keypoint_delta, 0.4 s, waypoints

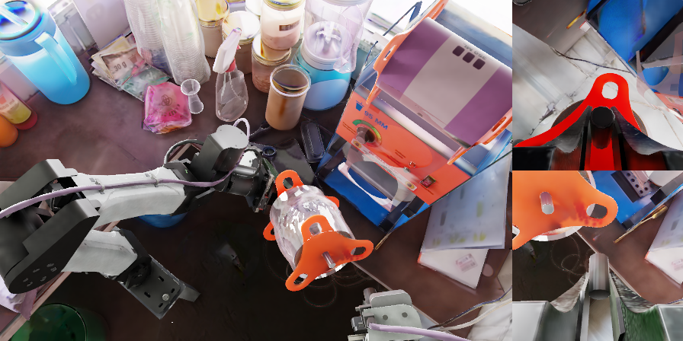R 173 575 19, 0 46 89, 96 -24 12, 18. L 82 679 216, 90 43 -3, 36 -70 62, 17. Camera 798, 0 92 38, 100 0 0

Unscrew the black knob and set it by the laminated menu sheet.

R516549522571478510537490494 L476495497485519436492488454
